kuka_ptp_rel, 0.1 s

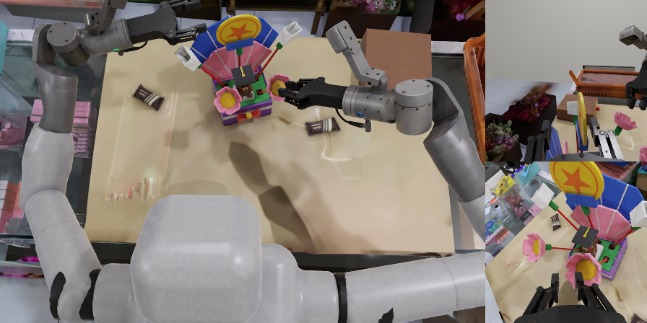R joints 88 79 -71 -118 115 52 8, 404 -121 275, 39 77 -50, 72 -59 -36, 21. L joints -53 35 22 -84 -51 35 -56, 529 59 337, 26 -97 2, -97 -26 3, 52. Camera 2 -45 1040, 31 1 -95, 2 -100 -1

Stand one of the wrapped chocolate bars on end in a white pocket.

R: GRIP(21.4)
L: PTP_REL {A1 -0.08, A2 0.08, A3 0.23, A4 -0.24, A5 0.25, A6 -0.68, A7 0.00}
L: GRIP(52.1)
